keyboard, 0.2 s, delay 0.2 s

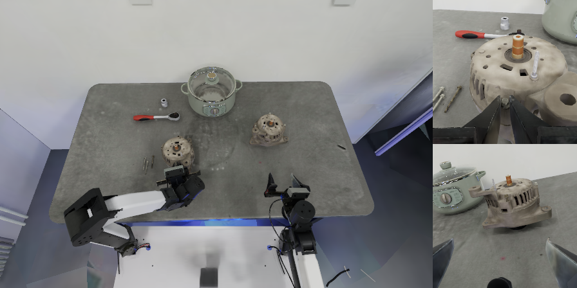R 260 825 340, -12 17 98, 97 25 8, 88. L -150 857 400, -26 37 89, 96 3 27, 8. Camera 979, 1 86 50, 100 -1 0

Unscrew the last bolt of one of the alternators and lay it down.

L> r11 x8
